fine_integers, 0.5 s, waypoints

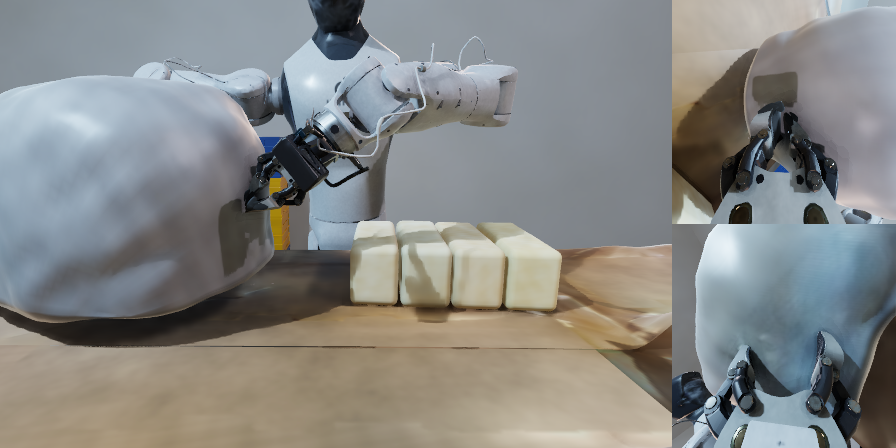R 313 -537 200, 87 49 3, 11 -13 -99, 82. L 535 -131 177, 19 -76 -62, -10 -64 76, 0. Camera 1112 11 269, -98 -3 -20, -3 100 0
31336,-53656,20014,-14622,6971,-9584,8202,53465,-13137,17722,22509,-125,2752,0

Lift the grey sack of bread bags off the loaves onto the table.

32045,-52205,13428,-14320,6499,-9388,8000,50236,-16972,11728,22059,-799,2169,0
